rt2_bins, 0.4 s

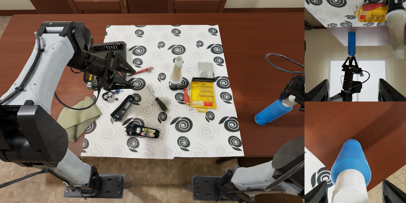R 259 -433 181, 13 -10 -99, -62 -79 0, 61. L 306 91 241, -4 -84 -55, 100 -4 -1, 54. Camera 6 5 703, 43 3 -90, 2 -100 -2

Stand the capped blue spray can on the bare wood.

0 124 131 154 123 120 129 95 128 128 128 128 128 128 116
